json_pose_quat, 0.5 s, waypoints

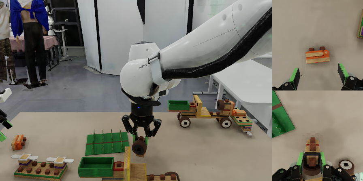R 499 -48 88, 0 1 -100, -27 -96 -1, 31. L 583 478 62, 14 -48 -86, -96 -26 -1, 81. Camera -138 -20 528, 93 -1 -36, -1 -100 0
{"right": {"position": [0.499, -0.048, 0.088], "rotation": [0.003, -0.990, 0.138, 0.001], "gripper": 0.031}, "left": {"position": [0.583, 0.478, 0.062], "rotation": [0.156, 0.767, -0.586, 0.209], "gripper": 0.081}}

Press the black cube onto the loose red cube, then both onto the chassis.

{"right": {"position": [0.431, -0.099, 0.127], "rotation": [0.001, -0.874, 0.486, 0.001], "gripper": 0.000}}
